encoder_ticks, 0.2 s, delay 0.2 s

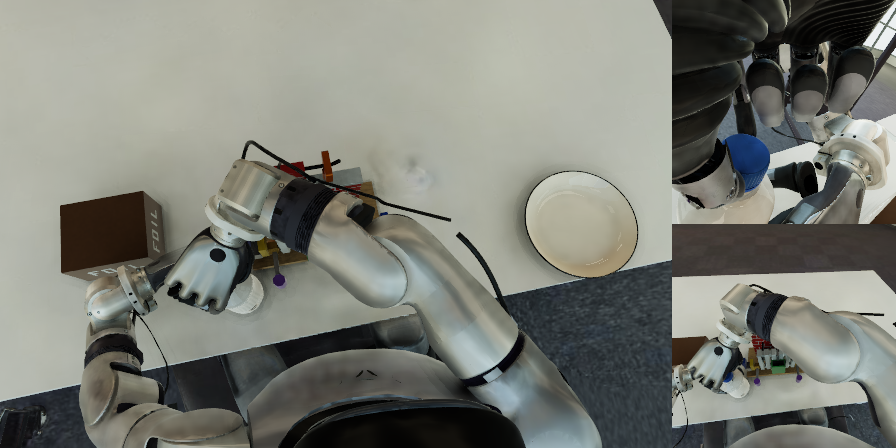R joints -110 18 111 63 -54 -59 -64, 184 166 150, 11 15 -98, 85 -52 1, 29, tips -6 -70 137, -7 -113 137, 3 -76 82, 19 -75 79, 34 -83 75. L joints -8 43 -24 56 -32 -77 -66, 188 176 66, -45 -70 -55, 79 -60 12, 57, tips -14 63 135, -15 134 131, 1 81 78, 15 83 79, 31 83 74. Camera 83 26 718, 28 -2 -96, -8 -100 0
794,2253,3308,2765,1436,1380,1317,29,-6,-70,137,-7,-113,137,3,-76,82,19,-75,79,34,-83,75,1952,2543,1780,2682,1688,1176,1298,57,-14,63,135,-15,134,131,1,81,78,15,83,79,31,83,74

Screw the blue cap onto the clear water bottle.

799,2255,3311,2752,1441,1391,1337,15,-7,-70,137,-7,-113,137,3,-76,82,19,-75,79,34,-83,75,2094,2604,1831,2489,1867,1288,1586,44,-14,63,135,-15,134,131,1,81,78,15,83,79,31,83,74
